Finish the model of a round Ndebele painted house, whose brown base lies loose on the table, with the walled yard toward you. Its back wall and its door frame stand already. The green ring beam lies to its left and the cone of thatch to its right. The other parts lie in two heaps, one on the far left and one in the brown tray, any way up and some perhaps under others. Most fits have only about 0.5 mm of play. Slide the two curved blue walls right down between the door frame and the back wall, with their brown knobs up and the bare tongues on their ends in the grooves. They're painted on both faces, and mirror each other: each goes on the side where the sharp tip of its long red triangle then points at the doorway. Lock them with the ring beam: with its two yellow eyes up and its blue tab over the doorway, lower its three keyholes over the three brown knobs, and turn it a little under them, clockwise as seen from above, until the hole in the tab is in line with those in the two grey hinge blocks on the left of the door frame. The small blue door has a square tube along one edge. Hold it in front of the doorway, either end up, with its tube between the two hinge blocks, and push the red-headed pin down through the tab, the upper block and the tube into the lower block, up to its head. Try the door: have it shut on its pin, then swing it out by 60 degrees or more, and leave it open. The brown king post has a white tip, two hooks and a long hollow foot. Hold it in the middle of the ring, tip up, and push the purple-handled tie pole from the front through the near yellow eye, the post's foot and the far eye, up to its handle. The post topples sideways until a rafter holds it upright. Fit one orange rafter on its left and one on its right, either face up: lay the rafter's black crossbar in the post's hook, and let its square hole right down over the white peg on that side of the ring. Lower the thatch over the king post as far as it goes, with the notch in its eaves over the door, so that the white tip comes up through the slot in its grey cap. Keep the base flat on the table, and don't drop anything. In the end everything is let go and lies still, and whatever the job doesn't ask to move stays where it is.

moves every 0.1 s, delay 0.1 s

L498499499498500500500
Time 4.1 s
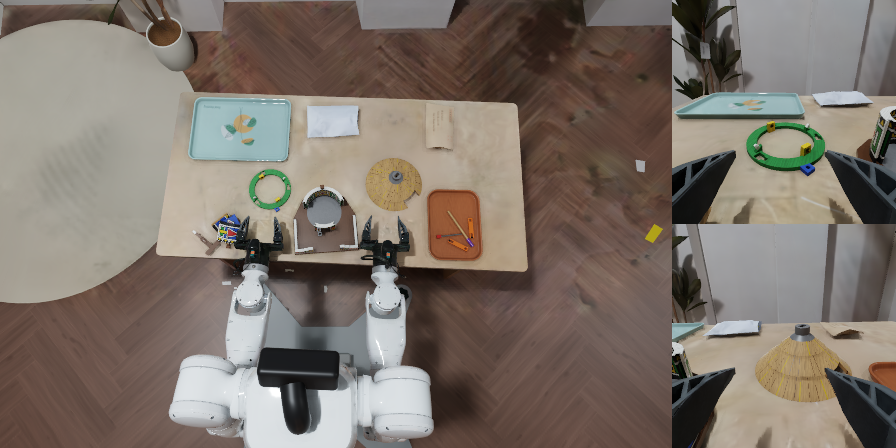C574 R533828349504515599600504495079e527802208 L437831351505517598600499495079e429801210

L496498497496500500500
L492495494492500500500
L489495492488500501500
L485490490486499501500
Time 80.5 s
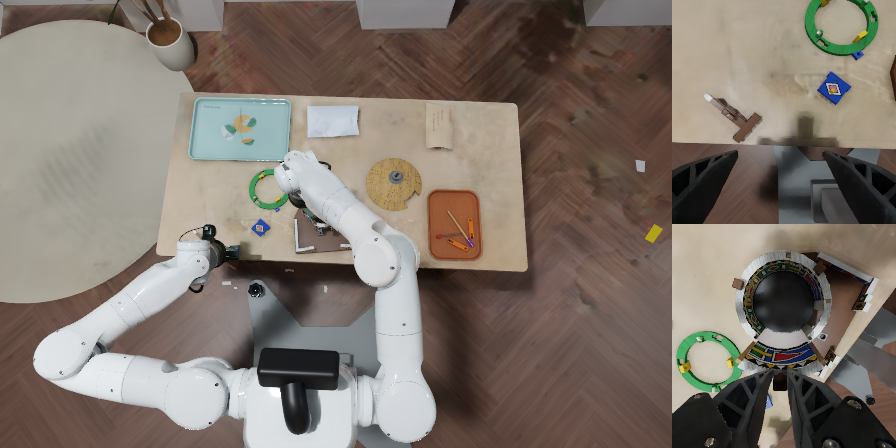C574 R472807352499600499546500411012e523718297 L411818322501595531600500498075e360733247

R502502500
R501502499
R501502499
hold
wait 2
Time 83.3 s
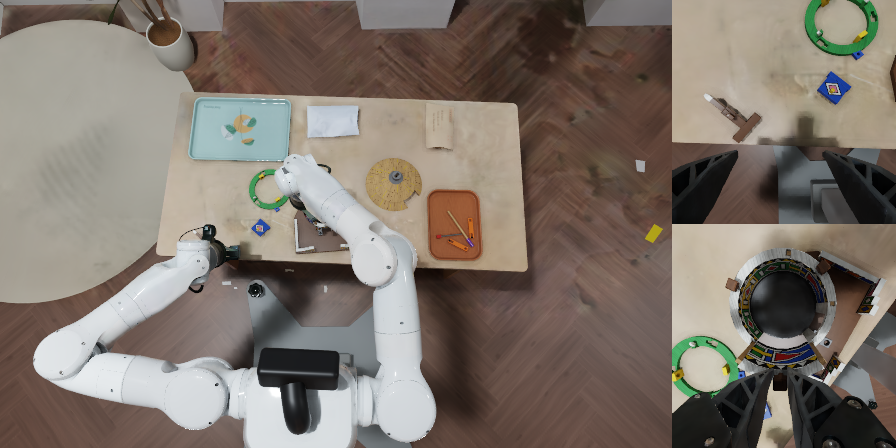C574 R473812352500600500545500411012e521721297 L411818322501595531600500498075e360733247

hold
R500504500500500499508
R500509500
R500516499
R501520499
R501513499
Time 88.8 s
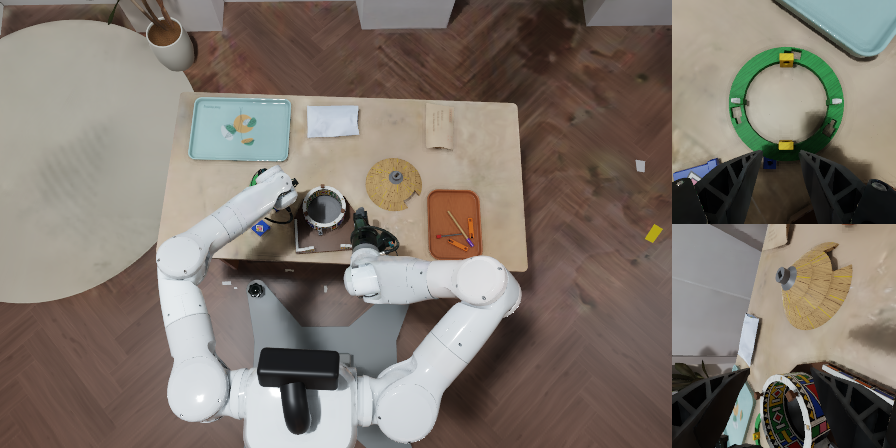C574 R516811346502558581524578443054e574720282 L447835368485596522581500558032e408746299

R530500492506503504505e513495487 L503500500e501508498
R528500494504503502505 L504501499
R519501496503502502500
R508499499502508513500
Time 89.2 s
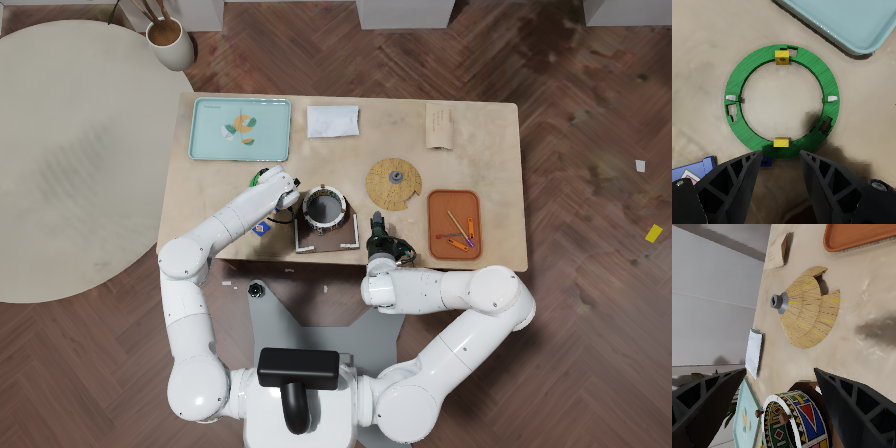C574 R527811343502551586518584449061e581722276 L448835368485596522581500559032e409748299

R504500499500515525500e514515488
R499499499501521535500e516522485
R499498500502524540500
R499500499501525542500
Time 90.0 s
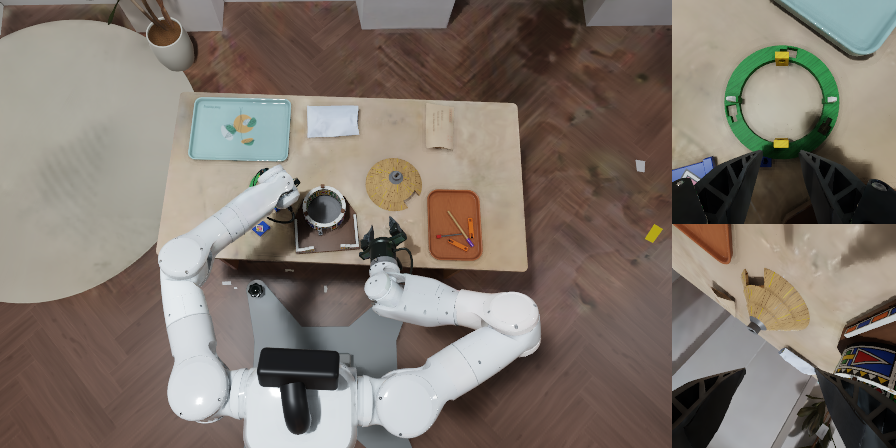C574 R528811343502551586410539479061e591739264 L448835368485596522581500558032e409748299

R500500500501525541500e505520488
R501499501501525541500e504520488
R500500501501525542500
R500499501501525541500
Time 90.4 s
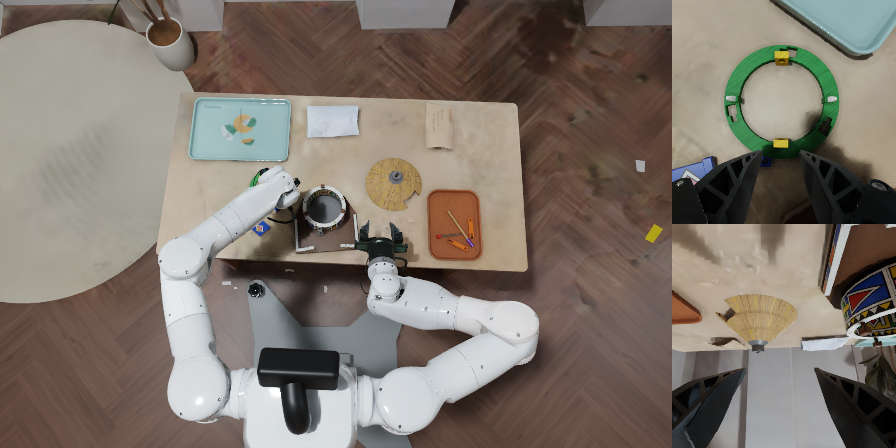C574 R528811343502552586404478516061e592746260 L448835368485596522581500558032e409748299

R500499501501525541500
R500498501501525541500
R501498501501525541500
R501498501501525541500e500529479
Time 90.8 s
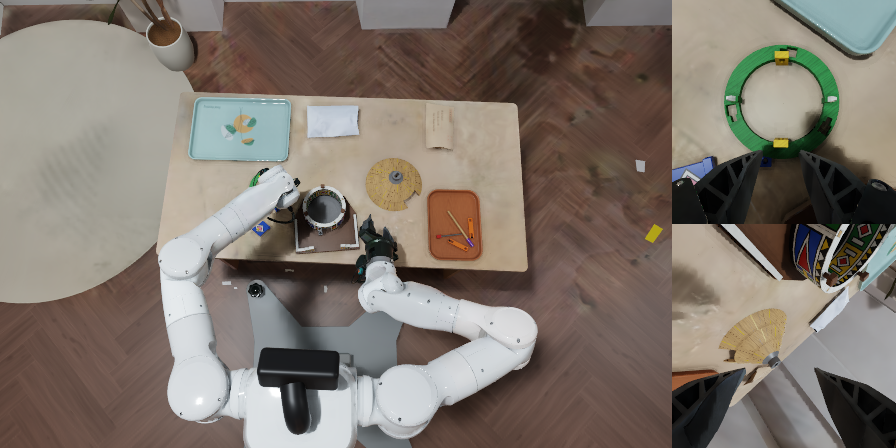C574 R528812343502552585439434542061e592752257 L448835368485596522581500558032e409748299

R501498501502525540500e496546466
R502499501501526541500
R502501500501527544500
R505500500501529547500e461570443
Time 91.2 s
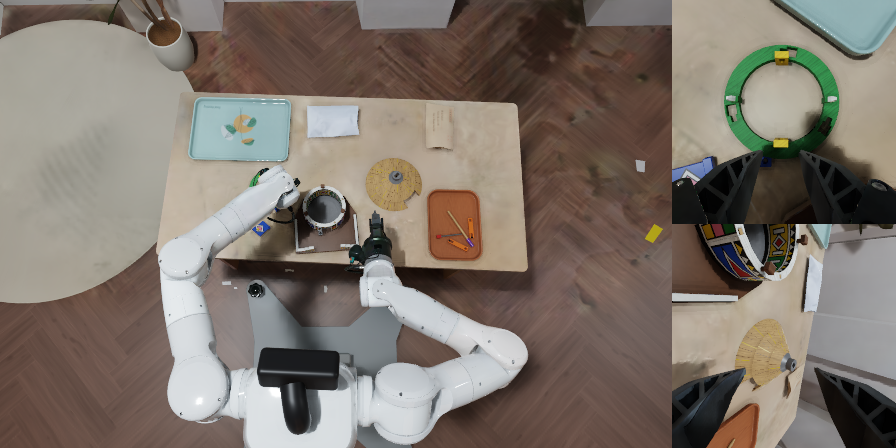C574 R526811343501551586500414551061e588769244 L448835368485596522581500558032e409748299

R509502499500530547500e448565444
R509502499500529544500
R505501499500528543500
R504501499500527543500
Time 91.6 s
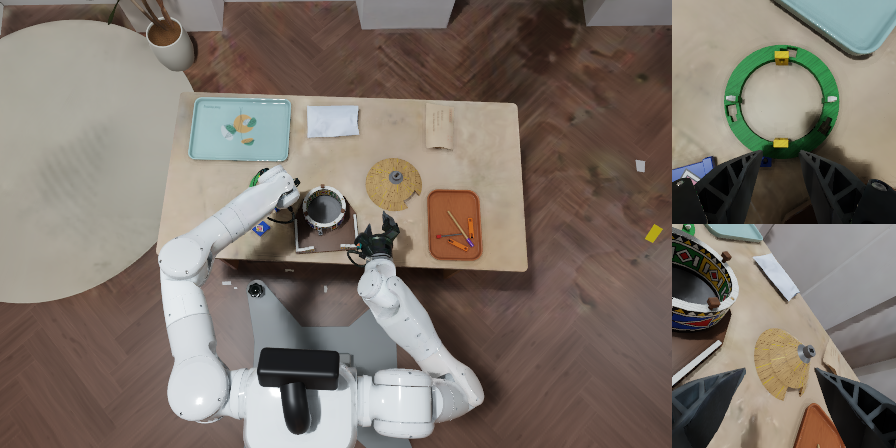C574 R527811343501551586570438536061e566793225 L448835368485596522581500558032e409748299

R504500499500526543500
R504500500500524537500
R504500500501521532500e424505491
R509500499500512519500
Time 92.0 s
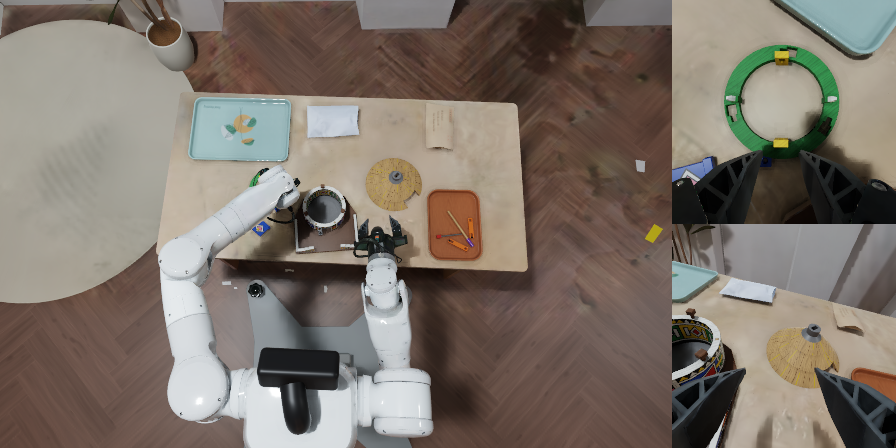C574 R527811343502551586600493502061e535803216 L448835368485596522581500558032e409748299

R516502496498505507500
R527500495497503502507
R534501494496504503507
R526499497498504502500
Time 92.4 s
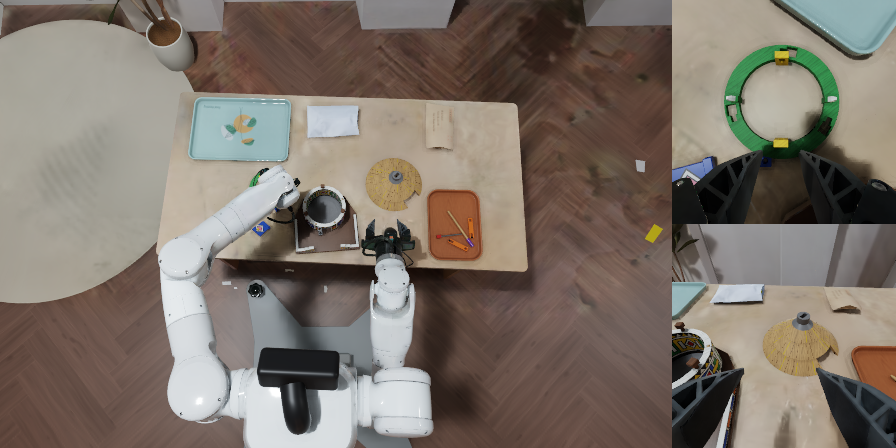C574 R536812341502556583600502496067e528804215 L448835368485596522581500558032e409748299

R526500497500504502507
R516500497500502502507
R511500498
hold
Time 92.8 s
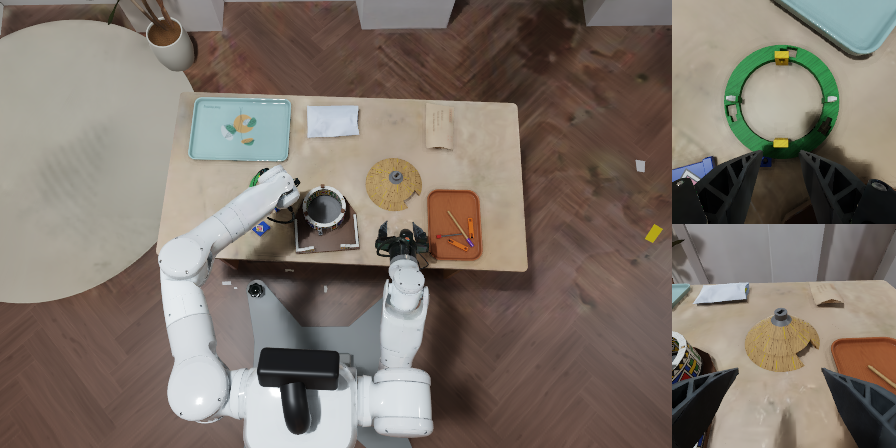C574 R543812340504556583600503493074e530804215 L448835368485596522581500558032e409748299

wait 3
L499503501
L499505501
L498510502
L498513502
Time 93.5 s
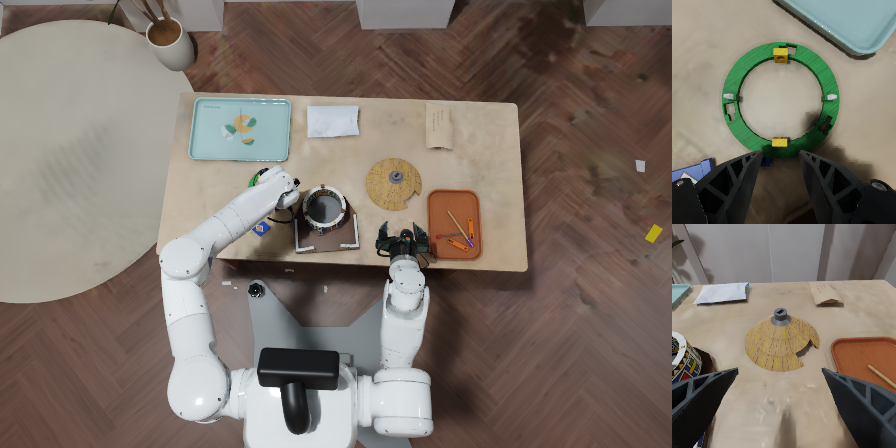C574 R543812340504556583600503493074e530804215 L448837368485596522581499558032e410749299

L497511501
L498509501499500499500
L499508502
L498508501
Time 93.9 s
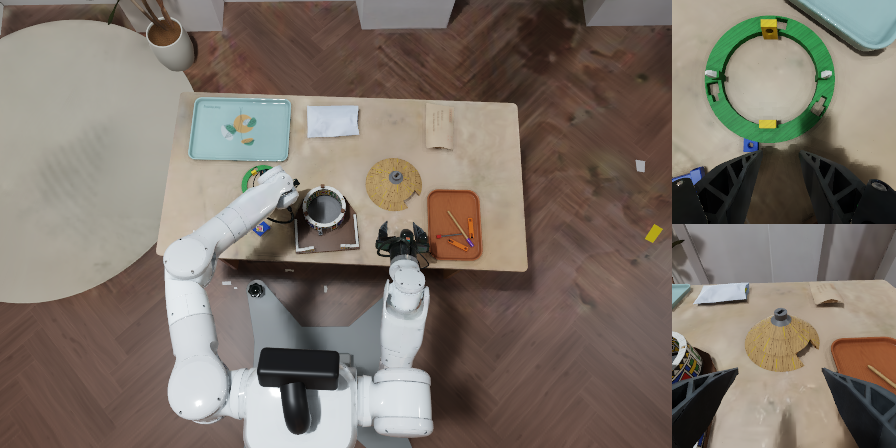C574 R543812340504556583600503493074e530804215 L447841369485597521581499558032e411750299

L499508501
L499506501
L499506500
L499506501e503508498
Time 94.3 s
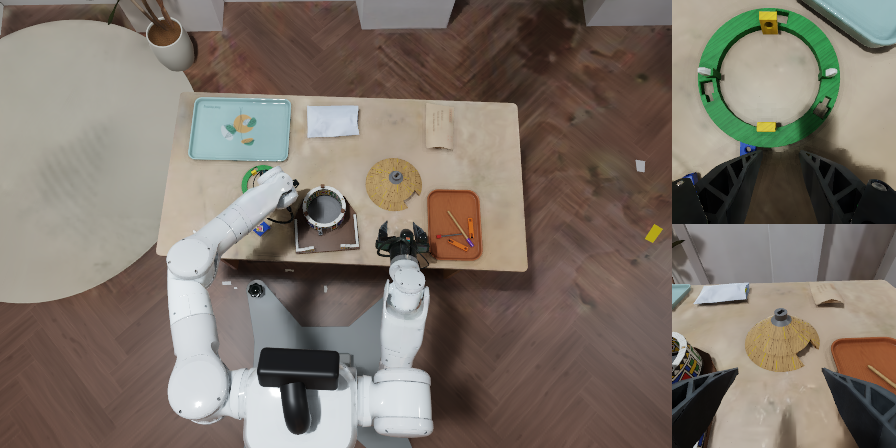C574 R543812340504556583600503493074e530804215 L447843370486597521581499558032e412752298

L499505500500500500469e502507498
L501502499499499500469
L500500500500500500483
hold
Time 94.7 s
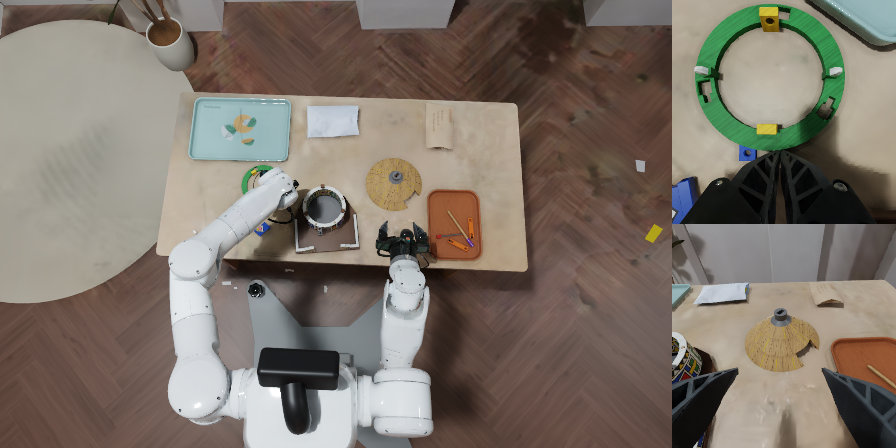C574 R543812340504556583600503493074e530804215 L447845370485597521581500558000e413754298

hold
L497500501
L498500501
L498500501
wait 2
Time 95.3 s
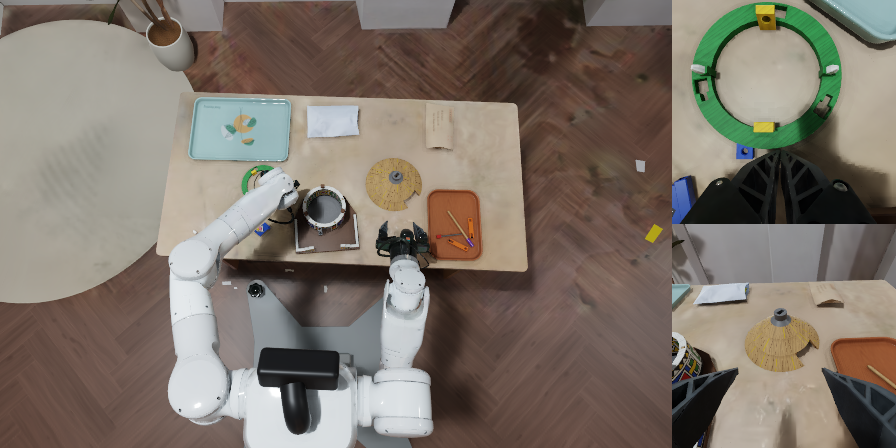C574 R543812340504556583600503493074e530804215 L447845370486597521581499558000e413754298

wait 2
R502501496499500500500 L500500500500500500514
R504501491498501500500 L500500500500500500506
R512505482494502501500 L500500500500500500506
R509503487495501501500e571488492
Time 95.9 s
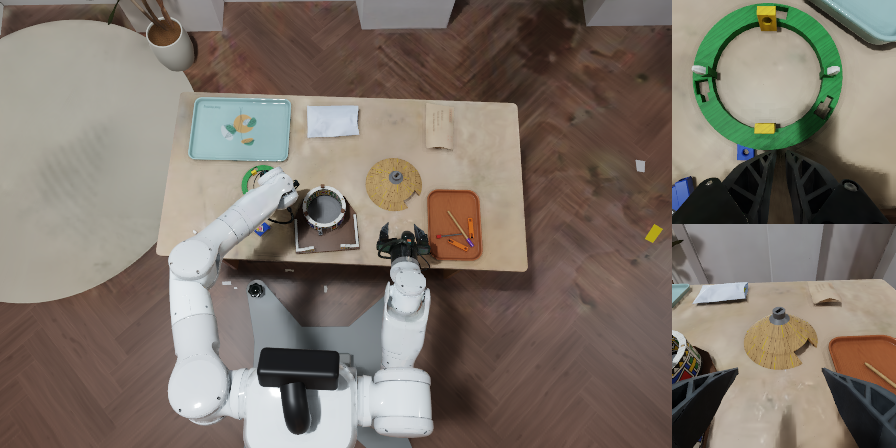C574 R544813337504557582599506491074e537802213 L447845370486597521581499558006e413754298

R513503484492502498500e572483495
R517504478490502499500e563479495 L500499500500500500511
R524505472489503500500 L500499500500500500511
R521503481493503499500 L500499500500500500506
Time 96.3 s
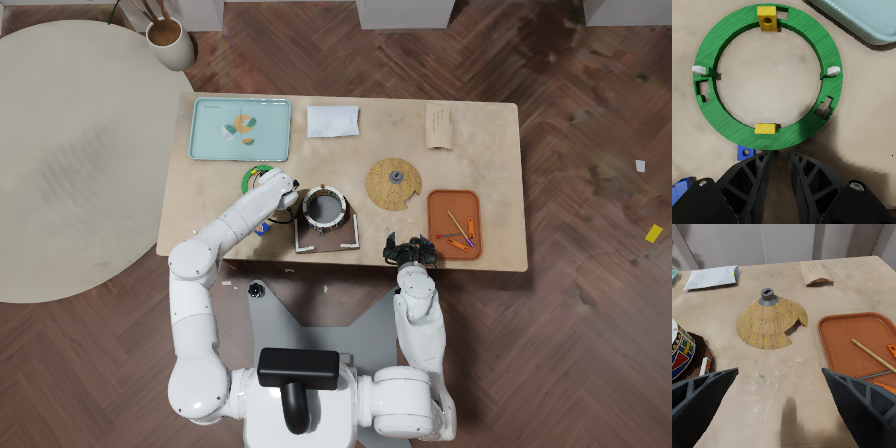C574 R551814328506567574599506487074e559796210 L447845370486597521581499558019e412753298

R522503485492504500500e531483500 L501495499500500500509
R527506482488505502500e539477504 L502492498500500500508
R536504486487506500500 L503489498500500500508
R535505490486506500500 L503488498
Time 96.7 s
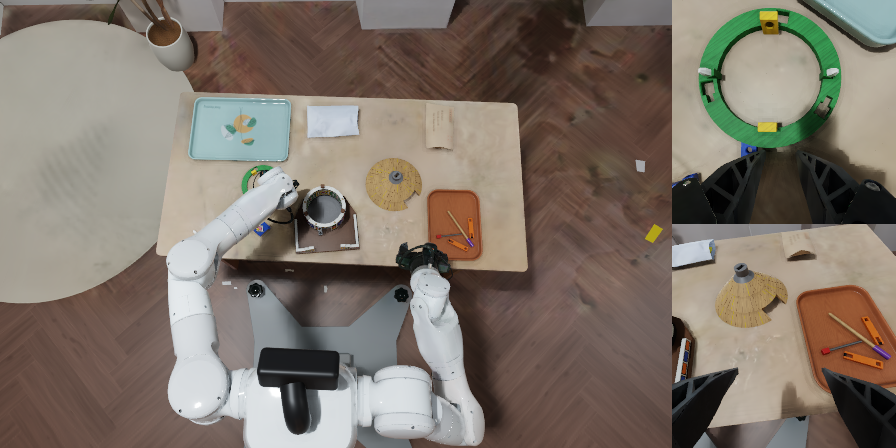C574 R558816322508577564598506481074e571789210 L447843369485597521581500558028e412753298

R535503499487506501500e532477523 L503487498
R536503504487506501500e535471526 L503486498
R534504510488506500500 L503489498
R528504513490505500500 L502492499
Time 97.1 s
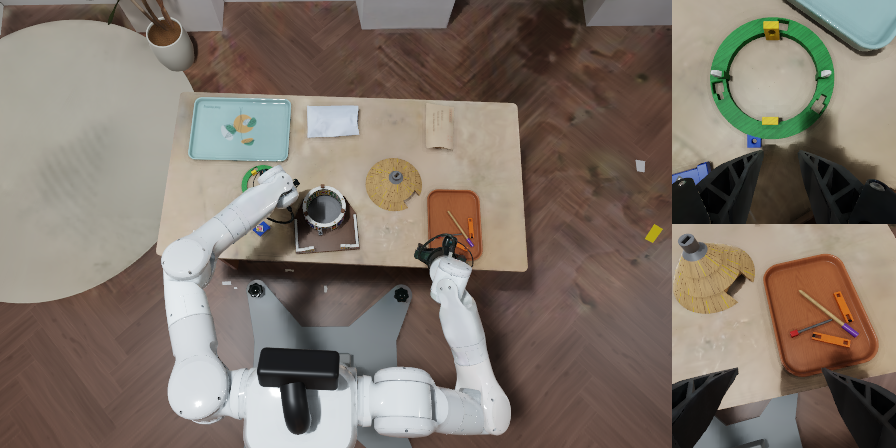C574 R573818321510589544596503471074e584778220 L448837368485597521581500558030e410750298

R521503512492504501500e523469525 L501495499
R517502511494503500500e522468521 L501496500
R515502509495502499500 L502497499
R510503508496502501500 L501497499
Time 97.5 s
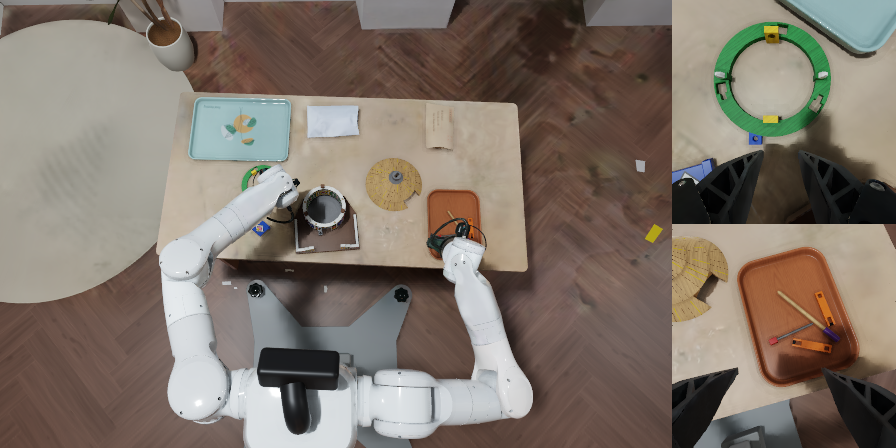C574 R579819325511593536595502467074e592769229 L448836368485597521581500558030e409750298

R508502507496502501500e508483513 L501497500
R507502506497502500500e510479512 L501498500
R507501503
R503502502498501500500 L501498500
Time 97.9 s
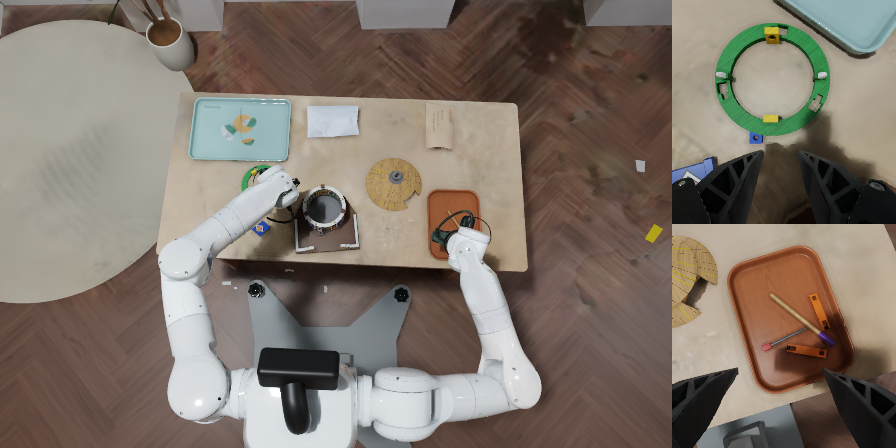C574 R582820328511594532594500465074e594763234 L448836368485597521581500558030e409749298

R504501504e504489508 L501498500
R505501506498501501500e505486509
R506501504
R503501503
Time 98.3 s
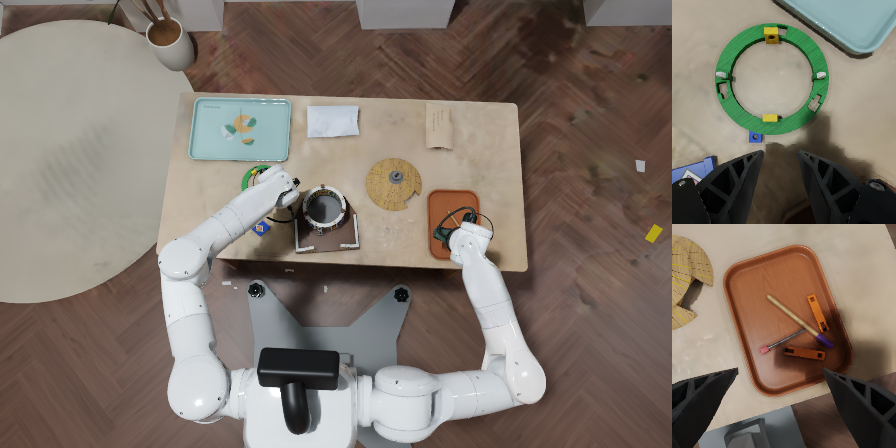C574 R584820330511595529593501464074e595760236 L448835368485597521581500558030e409749298

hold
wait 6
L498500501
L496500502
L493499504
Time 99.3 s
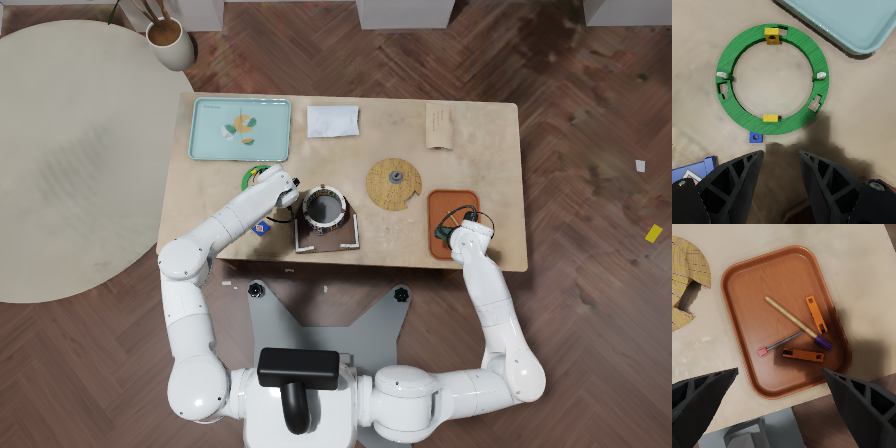C574 R584820330511595529593500464074e595760237 L448835368485597521581500558030e409749298

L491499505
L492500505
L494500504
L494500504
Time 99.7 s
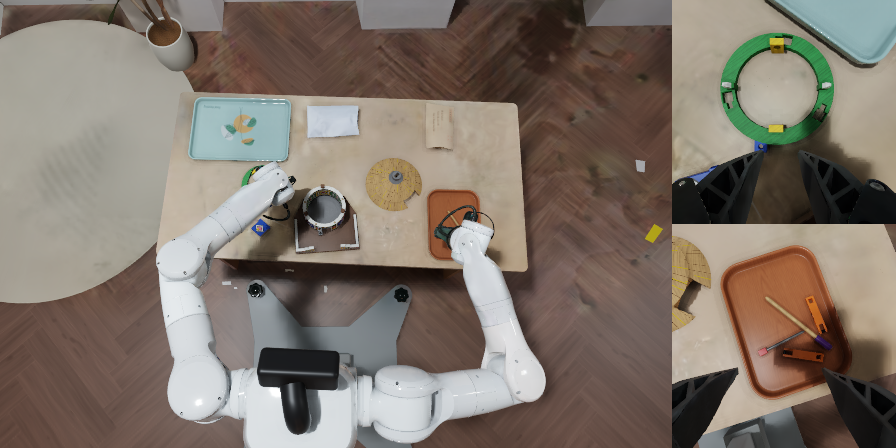C574 R584820330511595529593500464074e595760237 L445835369485597521581500558030e408749298

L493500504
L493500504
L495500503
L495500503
